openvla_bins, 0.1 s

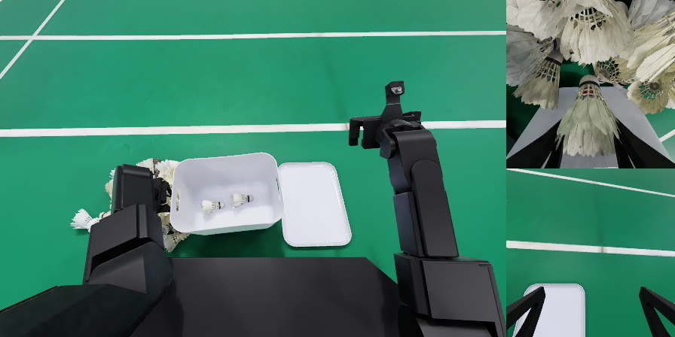R 302 -116 564, 11 -45 89, 99 -7 -15, 99. L -269 112 730, 32 39 86, -14 -88 45, 47. Base. Camera 798, 0 -50 -86

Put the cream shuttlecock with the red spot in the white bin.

128 128 128 128 128 128 253 124 123 117 128 128 127 114 128 128 128
